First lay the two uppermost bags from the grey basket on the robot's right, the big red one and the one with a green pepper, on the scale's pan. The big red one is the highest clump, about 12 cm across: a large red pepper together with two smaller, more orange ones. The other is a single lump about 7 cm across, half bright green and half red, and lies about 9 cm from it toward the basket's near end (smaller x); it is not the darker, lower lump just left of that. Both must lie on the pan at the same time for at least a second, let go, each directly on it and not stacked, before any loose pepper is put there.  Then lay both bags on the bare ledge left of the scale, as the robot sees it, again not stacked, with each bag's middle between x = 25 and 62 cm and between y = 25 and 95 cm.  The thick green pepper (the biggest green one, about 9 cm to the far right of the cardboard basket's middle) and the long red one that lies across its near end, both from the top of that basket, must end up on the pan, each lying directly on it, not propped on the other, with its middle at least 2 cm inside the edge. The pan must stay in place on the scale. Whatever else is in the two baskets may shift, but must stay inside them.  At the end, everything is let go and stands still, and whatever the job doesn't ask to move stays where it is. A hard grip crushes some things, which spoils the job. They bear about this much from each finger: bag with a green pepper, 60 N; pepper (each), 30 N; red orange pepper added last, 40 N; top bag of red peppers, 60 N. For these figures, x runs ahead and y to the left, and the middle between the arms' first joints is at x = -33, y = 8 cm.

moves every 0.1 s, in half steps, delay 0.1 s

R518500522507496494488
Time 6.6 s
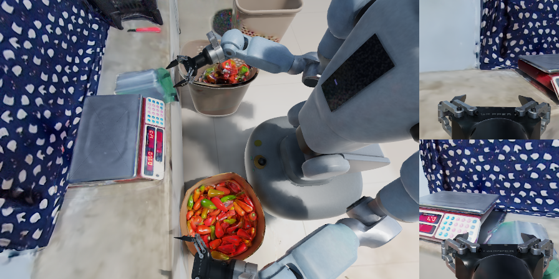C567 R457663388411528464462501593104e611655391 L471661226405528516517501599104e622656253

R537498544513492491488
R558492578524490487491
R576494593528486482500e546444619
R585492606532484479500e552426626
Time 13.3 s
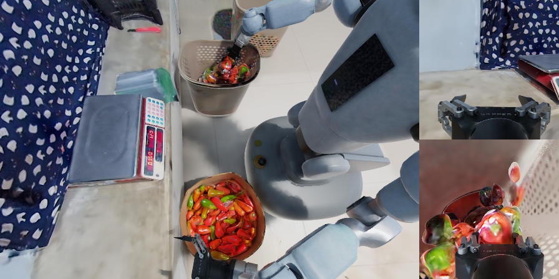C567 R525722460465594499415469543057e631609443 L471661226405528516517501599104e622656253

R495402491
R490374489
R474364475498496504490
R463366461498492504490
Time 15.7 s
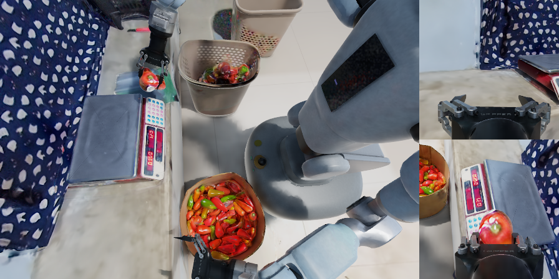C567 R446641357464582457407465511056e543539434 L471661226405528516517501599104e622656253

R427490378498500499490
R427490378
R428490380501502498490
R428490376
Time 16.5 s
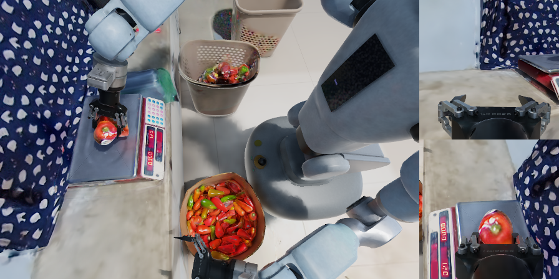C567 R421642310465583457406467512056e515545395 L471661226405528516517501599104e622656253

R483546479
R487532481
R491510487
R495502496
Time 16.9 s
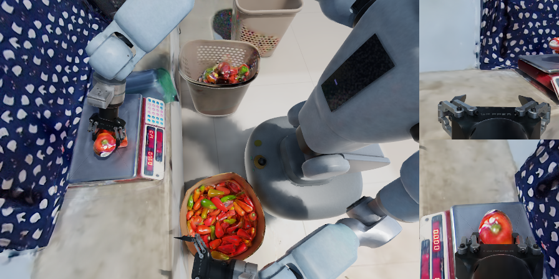C567 R417650305465583457406467513056e511552388 L471661226405528516517501599104e622656253

hold
hold
R498500499500500500530
R500500500500500500530
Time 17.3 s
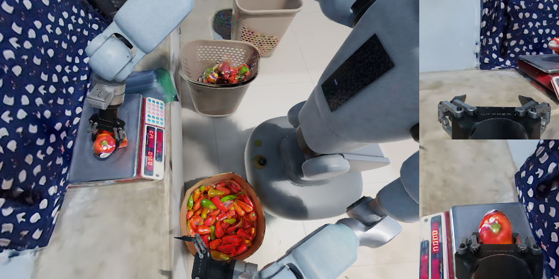C567 R417650305465583457407467513059e511552388 L471661226405528516517501599104e622656253

R503500499500500500523
R503498499500500500507
R514474513
R523450526
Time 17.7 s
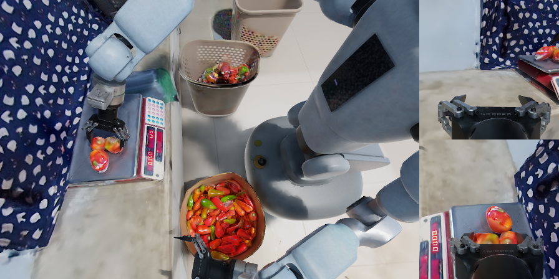C567 R418650305465583457407467513085e512551389 L471661226405528516517501599104e622656253

R534428549
R548426562e543452587
R558456593497500501500e554468611
R566486608495500502500
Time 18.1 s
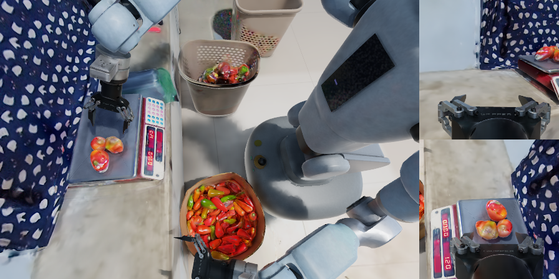C567 R424636317463583457407466514085e519543404 L471661226405528516517501599104e622656253

R575514623496500500500
R576516621496498500500
R573516622496500500500
R571514622496502500500
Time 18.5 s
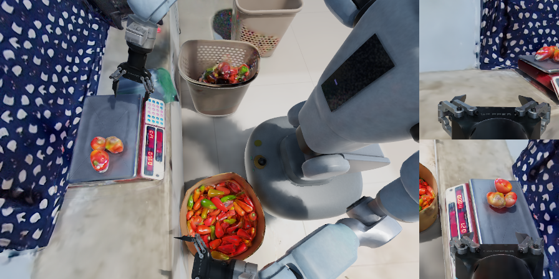C567 R437637344462580455408464515085e534542428 L471661226405528516517501599104e622656253

R575518619
R576520617496504498500
R579526614498506495500
R581530611499506493500
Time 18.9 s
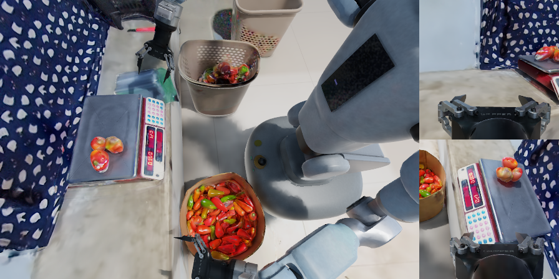C567 R451641370461580454408465518085e555548446 L471661226405528516517501599104e622656253

R581530604501508494500
R583534605502510492500
R588538599502510490500
R585540597503510488500
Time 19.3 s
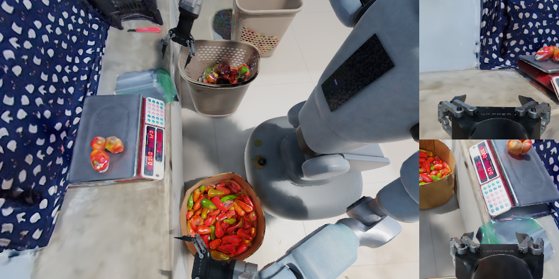C567 R469649394463583459407470523085e578562457 L471661226405528516517501599104e622656253

R586542589504512486500
R586544591506514487500
R586544585506514487500
R588550585507516486500
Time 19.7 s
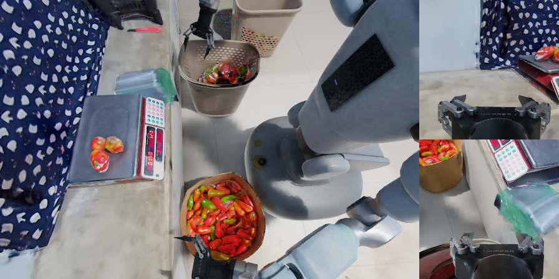C567 R488659415468589467407478529085e600585459 L471661226405528516517501599104e622656253

R593552585508516484500
R594554588508516484500
R593554590508516484500
R595556593508516482500
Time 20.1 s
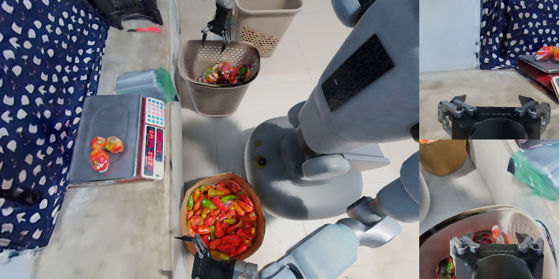C567 R507670434476594476409486538085e615593455 L471661226405528516517501599104e622656253

R596558591509516480500
R598560588508518477500
R600566580506524472500
R600570573507530466500e498464510
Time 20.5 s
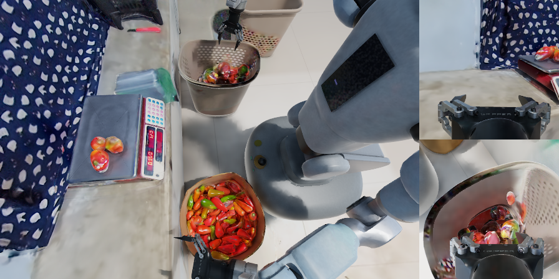C567 R526682453488598484413497549085e623592453 L471661226405528516517501599104e622656253

R592572549505534460500e469458519
R579568530504534458500
R561570515504526467500
R547572509502518477500
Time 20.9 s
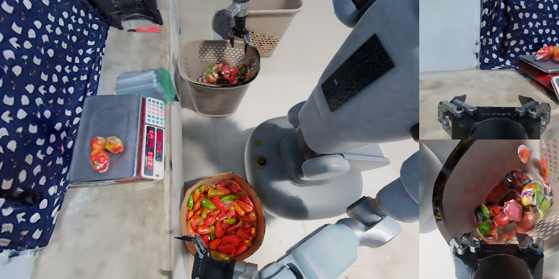C567 R544696461511599488429516568085e618586456 L471661226405528516517501599104e622656253

R530558501500510487500
R515542500502504496500e475492506
R505522498e487492505
R509508500
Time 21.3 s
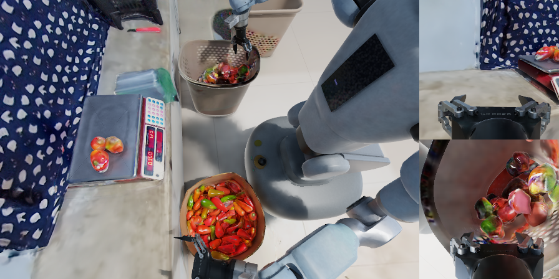C567 R548707462517598488435520573085e611585458 L471661226405528516517501599104e622656253

R504502500
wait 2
R508528497
R511554494
R517572492
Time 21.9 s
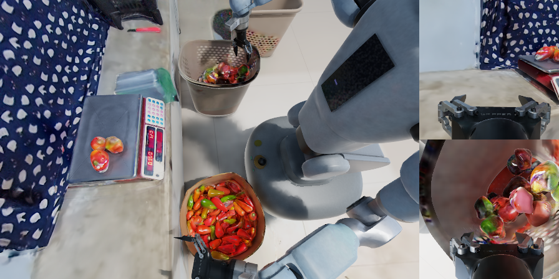C567 R550711461518598488435520573085e610585458 L471661226405528516517501599104e622656253

R515580492
R515572492
R511560492e486538493
R504542495e489528495
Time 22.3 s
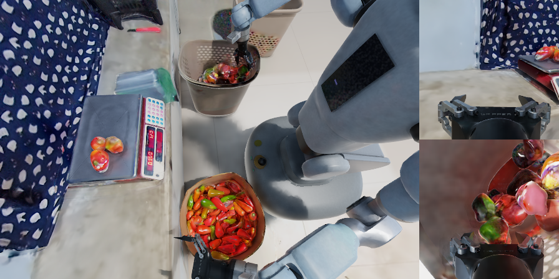C567 R553726460518598488434521573085e606591457 L471661226405528516517501599104e622656253

R502530496
R499518497498500499462
R499508497498500499462
R496502498500502500473
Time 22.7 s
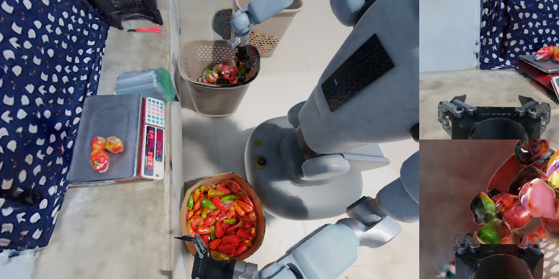C567 R554731459519597488435522573069e605595456 L471661226405528516517501599104e622656253

R496502498500502500485
R496502498499500502486
R496502498499500502486
hold
